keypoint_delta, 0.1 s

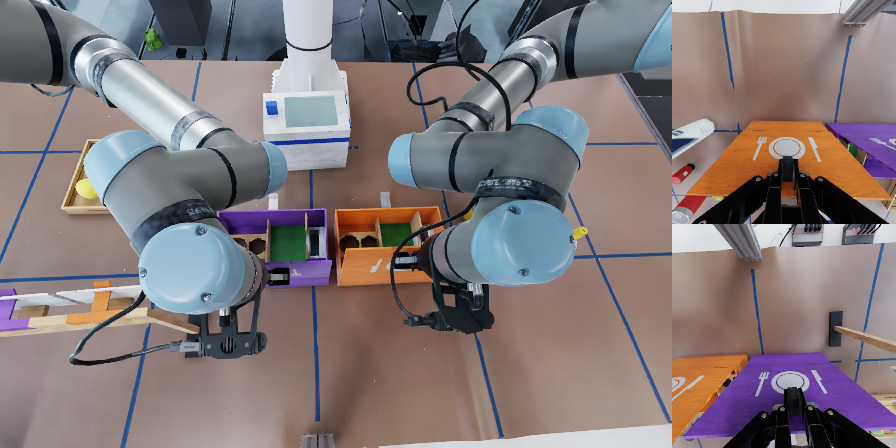R -116 553 150, -1 97 24, -100 0 -4, 17. L 181 547 186, -1 97 26, -100 0 -5, 17. Camera 793, 4 90 43, 100 -5 0

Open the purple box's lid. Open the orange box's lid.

R501510475486496512512496513 L500508473516495514482496513
